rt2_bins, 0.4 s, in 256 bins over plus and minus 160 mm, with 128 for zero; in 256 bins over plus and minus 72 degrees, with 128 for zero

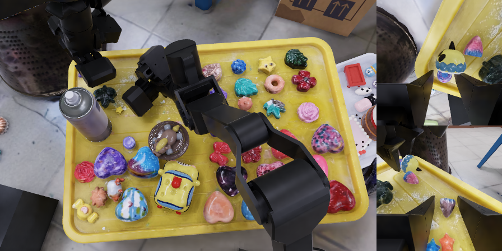R 392 73 13, 43 74 -52, 87 -49 1, 35. L 355 202 19, -20 11 -97, -66 -75 5, 33. Camera 70 -109 679, 31 8 -95, 24 -97 0

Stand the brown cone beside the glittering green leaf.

0 128 128 129 128 128 128 210 129 128 128 128 128 127 209
